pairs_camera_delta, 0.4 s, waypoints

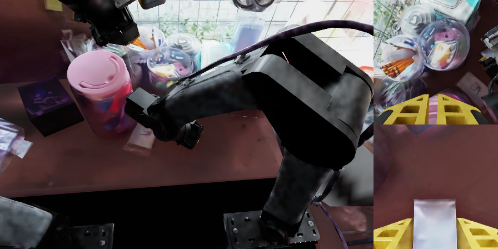R 3 13 642, 24 3 97, 86 46 -23, 35. L -106 -177 437, 32 6 95, 43 88 -20, 4. Camera 555, 6 -56 -83

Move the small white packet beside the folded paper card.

R: position x=-1 y=+5 z=-1 rotation rx=-1.5 ry=-0.3 rz=-1.2 grip=+24 | L: position x=+0 y=+0 z=+0 grip=-1
